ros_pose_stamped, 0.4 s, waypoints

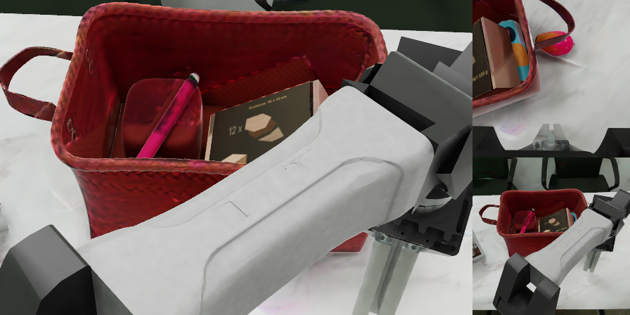R 172 -273 178, 44 -29 -85, -58 -81 -2, 37. Camera -135 -39 711, 62 -17 -76, -26 -97 0
pose: {position: {x: 0.1723, y: -0.2728, z: 0.1779}, orientation: {x: 0.914, y: -0.297, z: 0.265, w: 0.074}}
gripper: {position: 0.0373}

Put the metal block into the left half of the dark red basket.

pose: {position: {x: 0.2210, y: -0.2247, z: 0.3232}, orientation: {x: 0.902, y: -0.243, z: 0.338, w: 0.113}}
gripper: {position: 0.0000}
